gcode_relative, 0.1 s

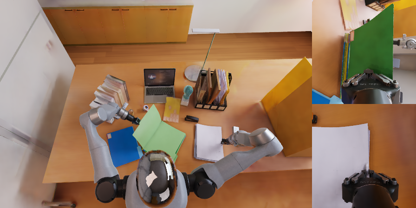R 333 -575 27, 19 5 -98, -20 -97 -9, 9. L 456 47 169, -30 -82 -50, -26 -43 86, 0. Camera -83 11 1361, 53 -4 -85, -6 -100 1

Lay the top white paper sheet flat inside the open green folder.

T1 G91 G1 X-1.0 Y3.4 Z13.9 A1.7 B-0.2 C-0.1 S0.0
